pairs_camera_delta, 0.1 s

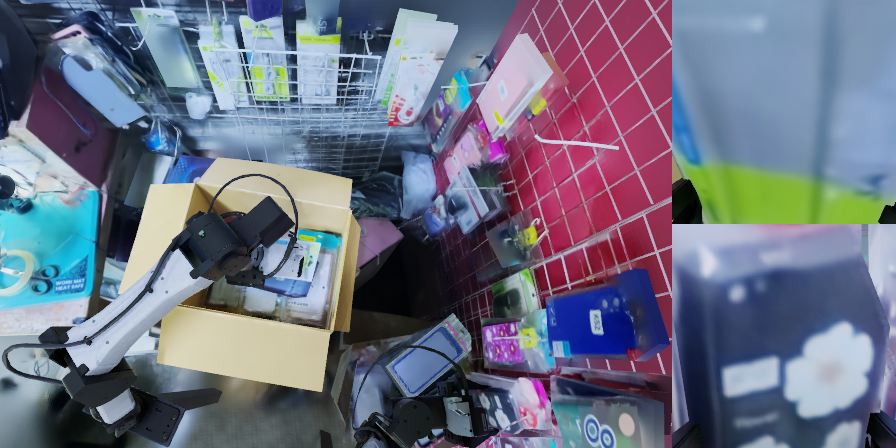R 294 351 707, 100 -3 7, 6 92 -38, 70. L -159 60 744, -2 9 100, -13 99 -9, 73. Camera 963, 4 -38 -92

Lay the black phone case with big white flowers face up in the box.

R: position x=+0 y=+0 z=+0 grip=-7 | L: position x=+3 y=+17 z=+37 rotation rx=-3.2 ry=-4.3 rz=+1.6 grip=-7
